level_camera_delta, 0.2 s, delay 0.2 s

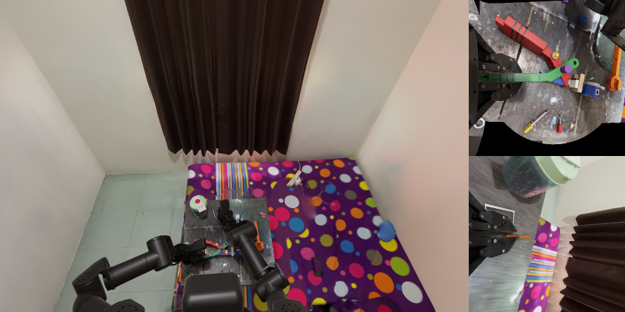R -43 1315 695, -27 62 73, 94 0 35, 9. L -128 1307 404, 48 86 16, 30 1 -96, 16. Camera 1335, 2 76 65, 100 -2 0

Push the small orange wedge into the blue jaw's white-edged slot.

R501500501500500500491 L500500500500500500484
